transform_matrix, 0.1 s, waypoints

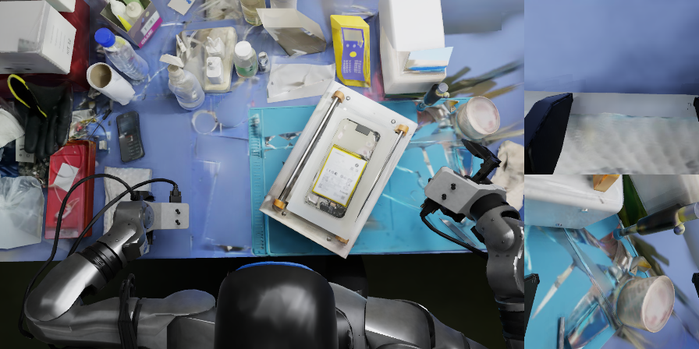R 228 -270 156, 70 20 -69, 68 -48 56, 82. L 154 290 16, -1 17 -99, -100 1 1, 69. Camera 145 -12 847, 11 8 -99, -3 -100 -8
right matrix: 0.214 0.682 0.699 0.228 0.856 -0.476 0.203 -0.270 0.471 0.555 -0.685 0.156; gripper: 0.082
left matrix: -0.013 -1.000 -0.009 0.154 -0.986 0.012 0.168 0.290 -0.168 0.011 -0.986 0.016; gripper: 0.069

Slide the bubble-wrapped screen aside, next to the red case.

right matrix: 0.200 0.685 0.700 0.229 0.860 -0.465 0.210 -0.269 0.469 0.560 -0.682 0.156
left matrix: -0.002 -1.000 -0.011 0.151 -0.979 0.000 0.203 0.285 -0.203 0.011 -0.979 0.045; gripper: 0.070
